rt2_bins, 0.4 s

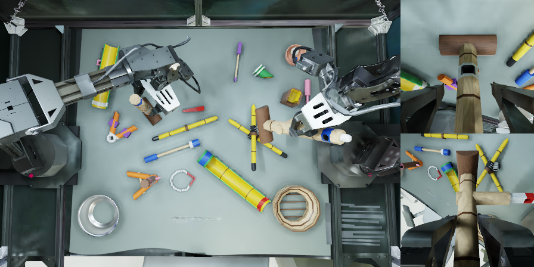R 54 -216 280, -27 34 -90, 36 -83 -42, 26. L 144 156 93, -30 39 -87, -79 -61 0, 55. Camera 3 -2 854, 7 0 -100, 0 -100 0

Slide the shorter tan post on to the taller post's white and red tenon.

0 128 129 128 128 128 128 255 126 131 122 128 128 128 29
